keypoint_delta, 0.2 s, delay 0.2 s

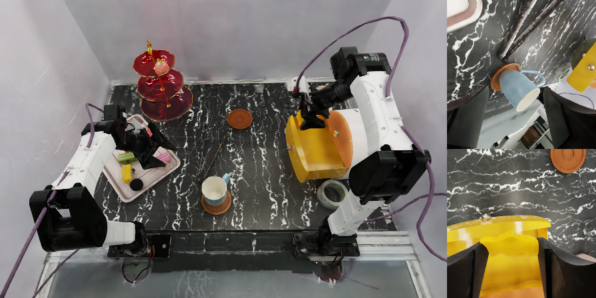R 228 597 463, -62 78 12, 2 -13 99, 56. L -206 694 393, 54 78 31, 62 -62 47, 66. Camera 848, -2 86 51, 100 2 0

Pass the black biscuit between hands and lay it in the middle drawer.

R520494494552525538548536457 L472517491464550485436515470
